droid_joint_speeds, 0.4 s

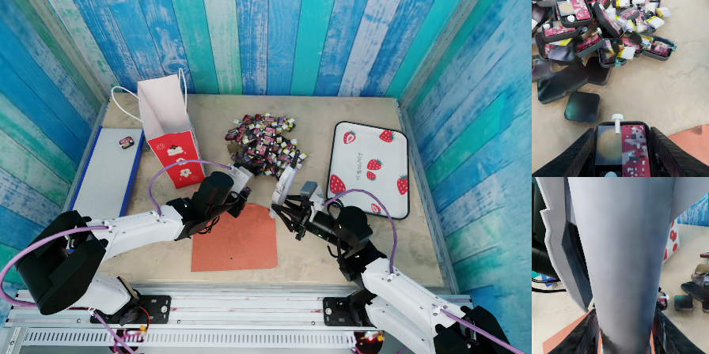R joints 29 57 13 41 -31 11, 232 -79 190, 50 86 -7, 83 -51 -24, 32. L joints -45 92 44 9 -7 -3, 320 21 82, 63 -46 -63, -60 -80 -3, 37. Camera -45 -38 839, 47 -1 -88, 1 -100 2

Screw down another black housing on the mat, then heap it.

[-0.02, -0.08, 0.00, -0.08, -0.02, -0.01, 1.00, 0.06, 0.38, 0.66, -0.31, -0.16, -0.11, 0.62]
